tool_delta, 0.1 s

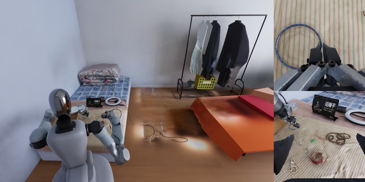R -376 1023 1290, -55 26 79, 82 0 57, 92. L -687 1239 1486, -2 87 50, 100 0 4, 4. Camera 1275, 0 49 87, 100 0 0

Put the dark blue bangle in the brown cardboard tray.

L502499498500500500496
